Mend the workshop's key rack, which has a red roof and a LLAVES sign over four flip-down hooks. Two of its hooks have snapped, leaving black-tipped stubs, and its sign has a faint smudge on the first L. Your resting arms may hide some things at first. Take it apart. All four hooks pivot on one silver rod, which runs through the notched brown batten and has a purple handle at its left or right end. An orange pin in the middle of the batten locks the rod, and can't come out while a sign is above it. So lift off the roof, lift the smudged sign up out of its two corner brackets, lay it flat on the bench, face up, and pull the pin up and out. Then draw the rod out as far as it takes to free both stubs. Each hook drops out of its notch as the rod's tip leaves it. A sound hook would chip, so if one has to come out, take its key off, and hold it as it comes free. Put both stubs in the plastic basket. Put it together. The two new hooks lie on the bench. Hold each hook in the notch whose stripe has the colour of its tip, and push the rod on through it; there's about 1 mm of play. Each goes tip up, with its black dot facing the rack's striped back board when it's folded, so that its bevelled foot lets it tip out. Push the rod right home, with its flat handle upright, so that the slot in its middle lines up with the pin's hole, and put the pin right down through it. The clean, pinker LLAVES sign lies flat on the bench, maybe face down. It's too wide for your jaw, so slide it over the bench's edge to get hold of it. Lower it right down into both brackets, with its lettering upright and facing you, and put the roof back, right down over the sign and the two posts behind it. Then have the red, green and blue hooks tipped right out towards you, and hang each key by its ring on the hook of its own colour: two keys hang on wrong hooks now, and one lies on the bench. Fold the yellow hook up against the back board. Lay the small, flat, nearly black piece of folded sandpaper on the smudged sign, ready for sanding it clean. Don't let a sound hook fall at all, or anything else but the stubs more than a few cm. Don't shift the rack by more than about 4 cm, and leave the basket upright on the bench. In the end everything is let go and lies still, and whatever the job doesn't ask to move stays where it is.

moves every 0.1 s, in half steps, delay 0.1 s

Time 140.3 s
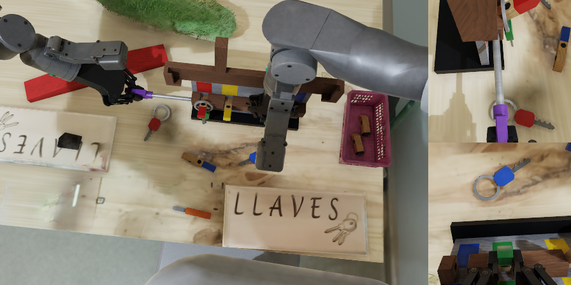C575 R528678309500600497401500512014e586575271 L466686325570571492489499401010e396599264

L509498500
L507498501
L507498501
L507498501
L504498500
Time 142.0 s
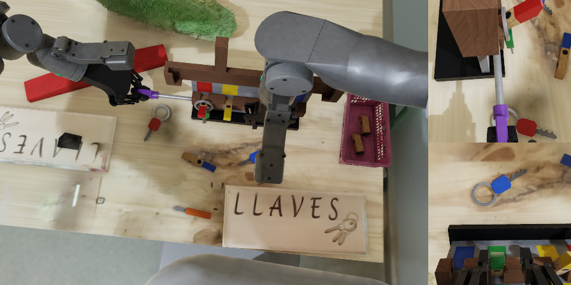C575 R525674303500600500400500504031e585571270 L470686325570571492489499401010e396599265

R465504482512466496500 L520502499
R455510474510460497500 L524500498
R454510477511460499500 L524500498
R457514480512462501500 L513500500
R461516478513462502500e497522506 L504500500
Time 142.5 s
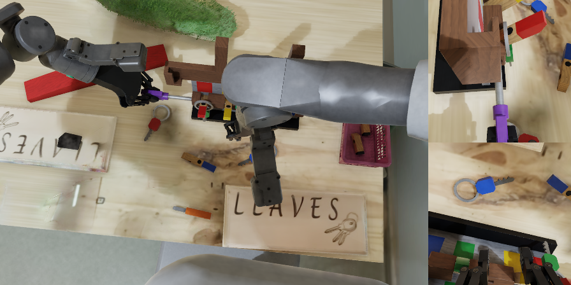C575 R515676300501599512404504473031e581571271 L475686324570571492489499401010e397599266

R464520476513462507500e508530507
R465524473510462510500
R470526478510464510500
R475528479512464510500
R480532479512466514505e530538500
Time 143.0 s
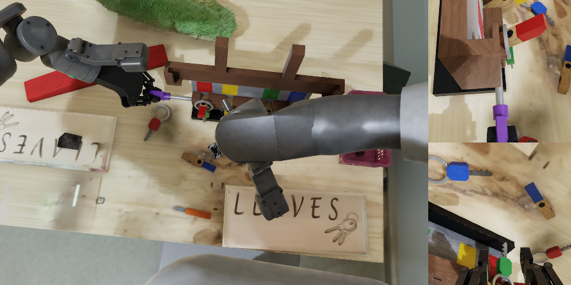C575 R507681297487596524418503443031e583576272 L475686324570571492489500401010e397599266

R481534478510466515505e536542499
R481536476509468516505
R481534478509468518500
R493522483503482510500
R497520486502484508500
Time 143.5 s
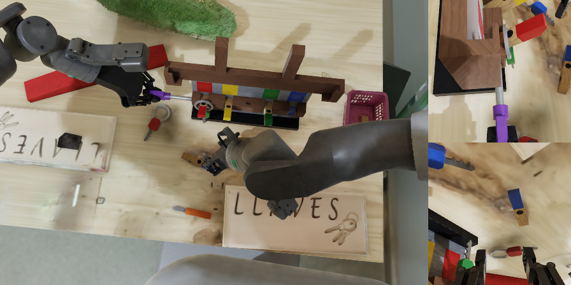C575 R502688294468591527435499424037e589583272 L475686324570571492489500401010e397599266

R488520490508478511500
R495524487506482511500
R498516488500490504500
R498512492502492504500
R494512494506488506500
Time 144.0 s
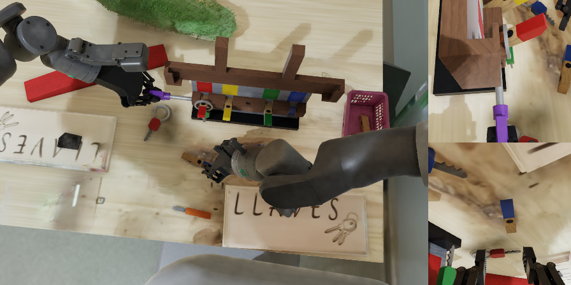C575 R499691293457586526447499415037e592585271 L475686324570571492489500401010e397599266

R495516491504486507500
R497516490503488505500
R496514493504488507500e515524494
R499510494502492504500e517524493
R501504497
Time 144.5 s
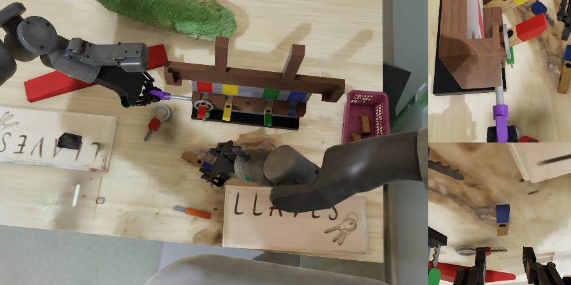C575 R499695292450583524456500410037e593588270 L475686324570571492489500401010e397599266

hold
hold
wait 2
R500518500500502500494
R500534500500502500494
R500538496498500501495
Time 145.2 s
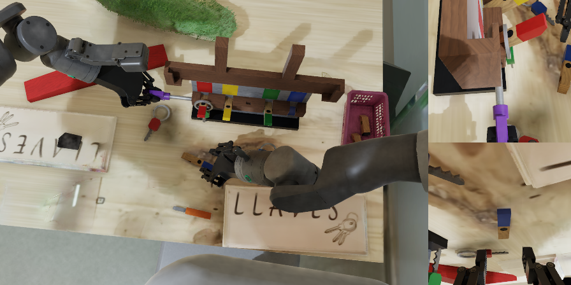C575 R498697292450583525455500411032e594591270 L475686324570571492489500401010e397599266

R502532495
R501526497e505530497
R501518497e507528496
R498514496
R499514498
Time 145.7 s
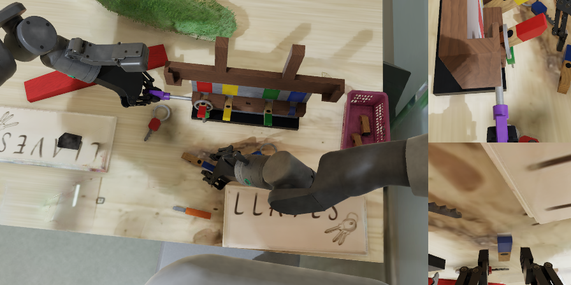C575 R498703292450583525455499410031e594597270 L475686324570571492489500401010e397599266

R499516498
R499516498
R498512496
R498506496499500498476e504514495
R501502497499500498476e507512496
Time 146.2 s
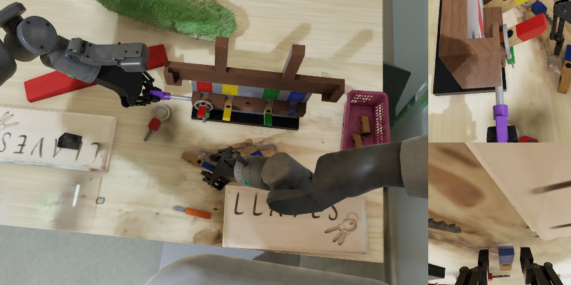C575 R498706292450583524456500410023e593599270 L475686324570571492489500401010e397599266

R500500500500500500485
R500500500501500502494
R499500498500500500494
R501502497500500500494
hold
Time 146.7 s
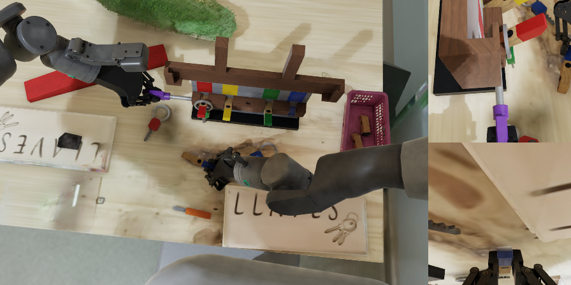C575 R498706292450583525455500411013e594600269 L475686324570571492489500401010e397599266

hold
hold
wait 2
R509464500496508497490
R517428498493514495490
R521426500490522494490
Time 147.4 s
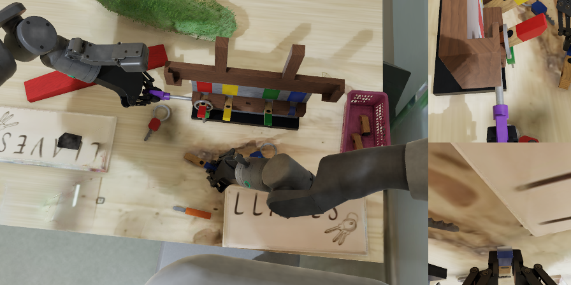C575 R501700291453585524450498413013e596598269 L475686324570571492489500401010e397599266

R528446497486528491490
R532458492485530490490
R531458495486528491490
R531458495486528491490
R532460496486530491490
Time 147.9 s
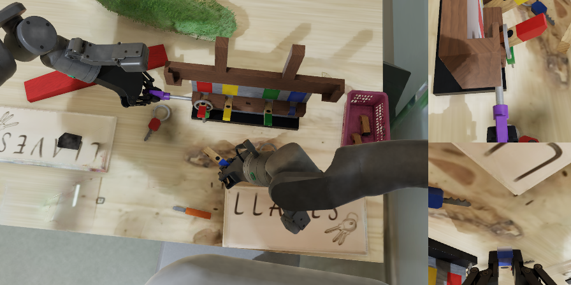C575 R510690289468592523428492431013e601591267 L475686324570571492489500401010e397599266

R530460497486530491490
R534462500485530490490
R537464505485528490490
R539466509485528490490
R545468517487530489490
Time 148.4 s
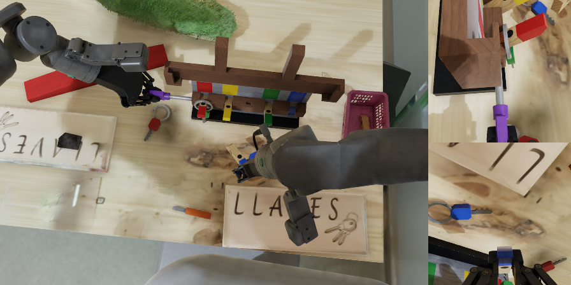C575 R519682287483597515412491454013e603585265 L475686324570571492489500401010e397599266

R550472521487530489490
R556480533484528488490
R555488539485522490490
R545494537491518491490
R537498528492514493490
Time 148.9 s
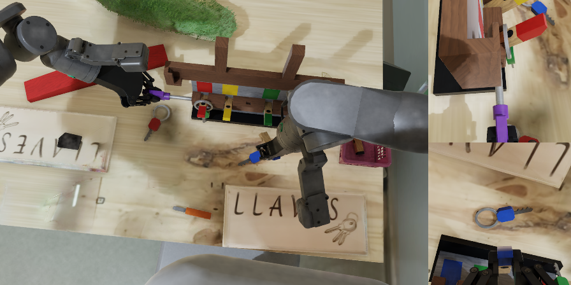C575 R532678293494600505403496475013e604581264 L475686324570571492489500401010e397599266

R530498522493510495490
R525500521495508496490
R520500516495506496490
R517500514495506496490
R514500513496506497490
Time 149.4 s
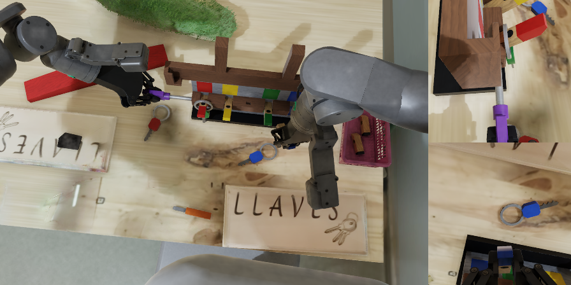C575 R538678298499600500402499482013e603580264 L475686324570571492489500401010e397599266

R510500510e490482503
R512500510496504497490e488480504
R513498511496504497490
R510498510
R505498504
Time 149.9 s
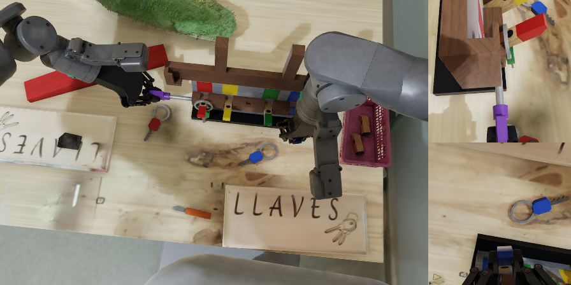C575 R541678300500600498401500485013e602578265 L475686324570571492489500401010e397599266

hold
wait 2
R502500508499500498490
R507500512
R505502509
R506502506
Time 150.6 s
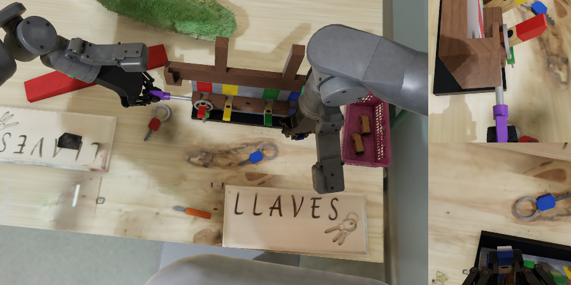C575 R542678302501600497401500485013e602578265 L475686324570571492489500401010e397599266

R508502507
R508500507
R505500509e492492502
R501500511e488492504
R503500510
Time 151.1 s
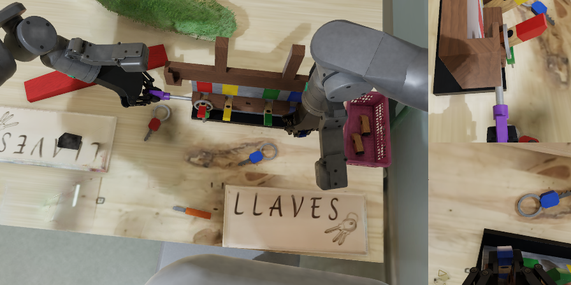C575 R543678303500600497401500485013e601577265 L475686324570571492489500401010e397599266

R503500505
hold
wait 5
R497500506499514498490
R490500510499528498490
R489500513500530500490
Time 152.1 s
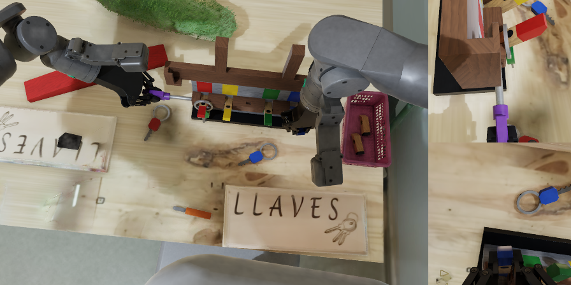C575 R542678304500600496400500495013e600577266 L475686324570571492489500401010e397599266

R492502511500526500490
R492502511500522500490
R496500514500514500490
R499500514500508500490e484486504
R498500508e488486502
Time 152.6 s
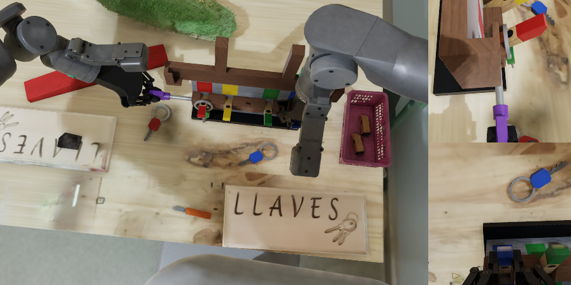C575 R540678308500600496401500511013e598577267 L475686324570571492489500401010e397599266

hold
hold
hold
R499500503501500502506 L507500501500500500506
L513500500
L520500499
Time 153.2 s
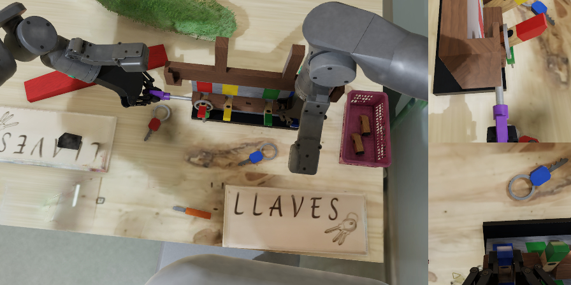C575 R540678308500600496401500511013e596575267 L475686324570571492489499401010e397599267

L521498498
Re494488501 L520498499
Re491486500 L517498498
L520498499
L520498499
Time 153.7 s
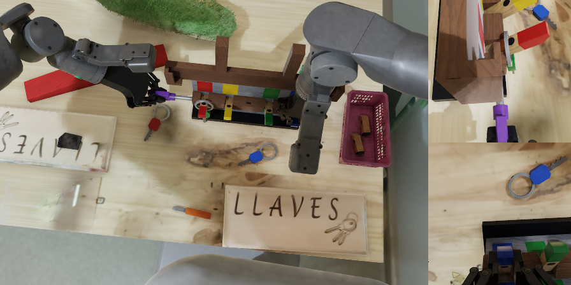C575 R541678308500600497401500511014e596574267 L478686324570571492489499401010e398599267

L515498499
L512498498
L510498497
L510498497
L510498497
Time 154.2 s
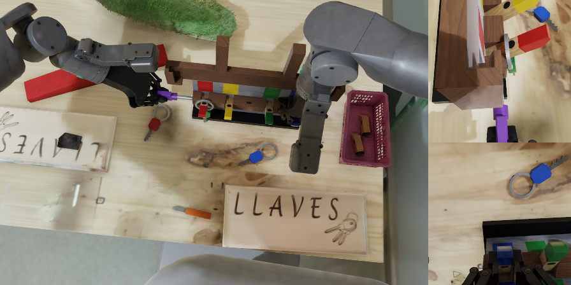C575 R541678308500600497401500511014e595574267 L479686324570571492489499401010e398599268

L510498497
L510498497
L510498497
L510498497
L510498497
L510498497
L510498497
L510498497
R499500498500500500519 L512498498499500498490
R499500498500500500519 L512498498
R497484474498508501514 L517498498
R491468450496516505500 L521498498
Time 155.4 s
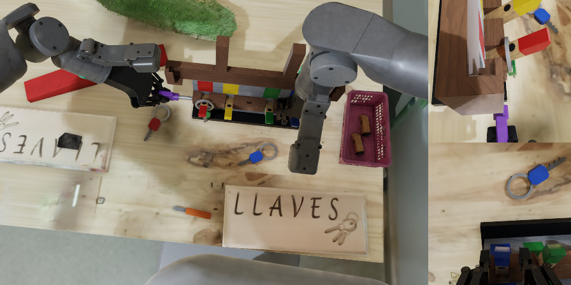C575 R540677306499600496401499514031e596573267 L480686324570571492489499401010e399600268

R493470461498512505500 L519498497
R490490478498520508500 L520498499
R485504481495532512500 L523498497
R485510481494536514500 L529498496
R484512479492536515500 L529498496
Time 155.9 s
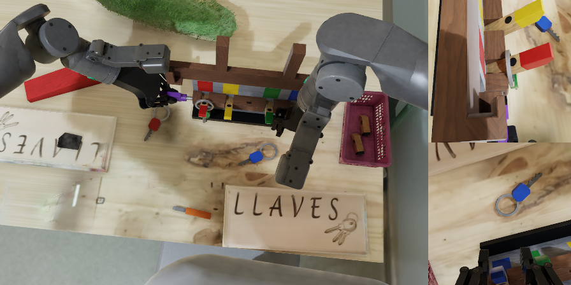C575 R536675299488599494407491536031e602572263 L485686324570571492490499401010e400600269

R483512482492536515500 L521498498
R483512482492536515500 L511498499
R484510479494538514500 L504498500
R484512479493536513500 L504498500
R481512478492536515500 L504498500
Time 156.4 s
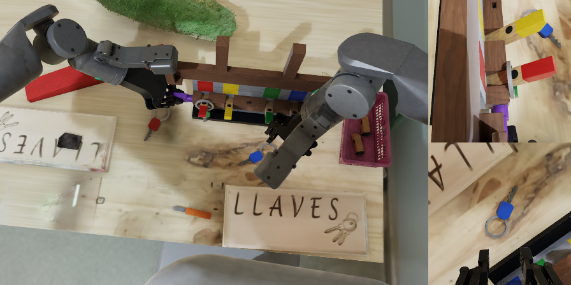C575 R531677295473596495426483565031e609577260 L487686323570571492489499401010e400600270

R482512480492536515500 L504498500
R484510479492536515500 L504498500
R484510479492536515500 L504498500
R483512477492536515500 L504498500
R483512477492536515500 L504498500
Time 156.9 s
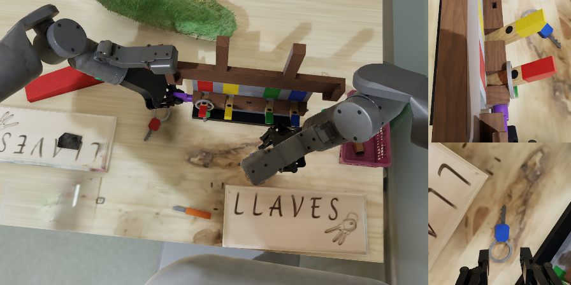C575 R526680291459591501455478586031e616583255 L487686323570571492489499401010e400600270

R482512475492536515500 L504498500
R482512475492536515500 L504498500
R479514473491534516500 L504498500
R477514474491534516500 L504498500
R473518471490534519500e521560468 L504498500
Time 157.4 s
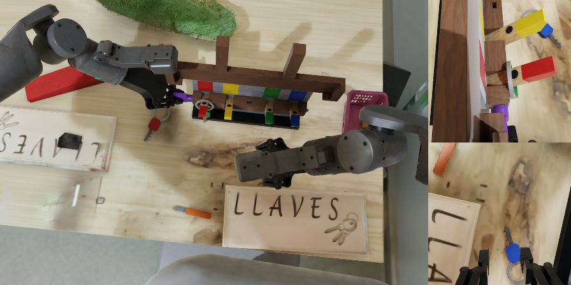C575 R520682286448585511488480597031e622593249 L487686323570571492489499401010e400600270

R471518468490534519500e521564466 L504498500
R465522460487532523500 L504498500
R458524456488528524500 L504498500
R454530452489520526506 L504498500
R448530450489512526506 L504498500
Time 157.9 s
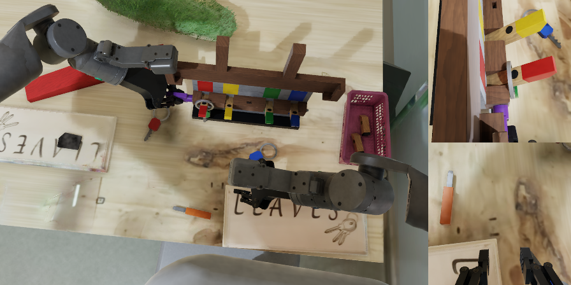C575 R510687279435573521517488598033e624607243 L487686323570571492489499401010e400600270

R455530454489508522500 L504498500
R462528459492504518505 L504498500
R469524467494500514500 L504498500
R475522475495500512500 L504498500
R481516481496500509500 L504498500
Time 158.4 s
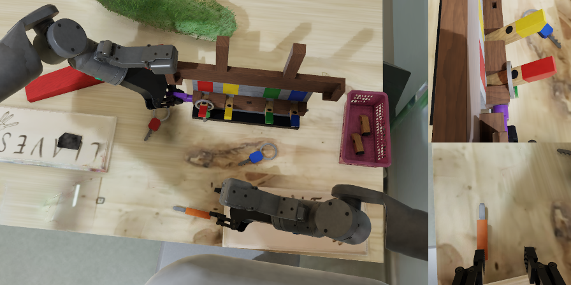C575 R500692270425563519522497597040e622616241 L487686323570571492489499401010e400600270

R486514483497500506500 L504498500
R488510486498498505500 L504498500
R489510488498498505500 L504498500
R492510489e497518490 L504498500
R492510489499500503500e497518490 L504498500
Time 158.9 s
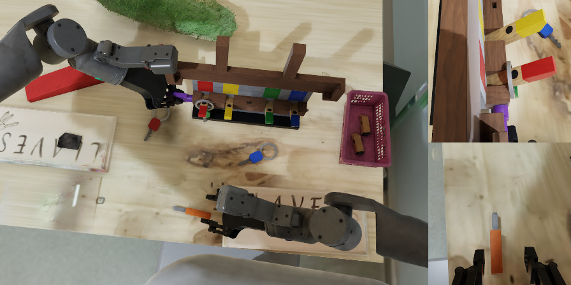C575 R497694267421559518521499598040e621620241 L487686323570571492489499401010e400600270

R490508490498500505500 L504498500
R494506494 L504498500
R499506494 L504498500
R500502496 L504498500
L504498500
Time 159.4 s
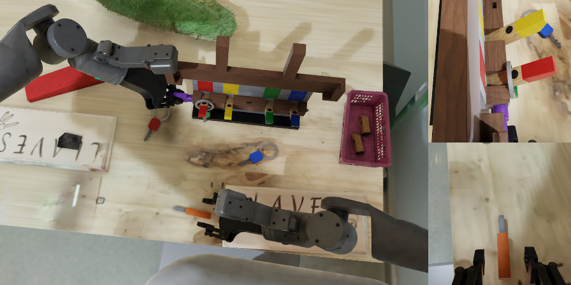C575 R496695266420558518522500598040e620622240 L487686323570571492490499401010e400600270

L504498500
L504498500
L504498500
L504498500
L504498500
L504498500
L504498500
L504498500
L504498500
L504498500
R501516502500500500493 L504498500
R501528502500500500493 L504498500
R501532502500502500494 L504498500
R498526501 L504498500
R498522501 L504498500
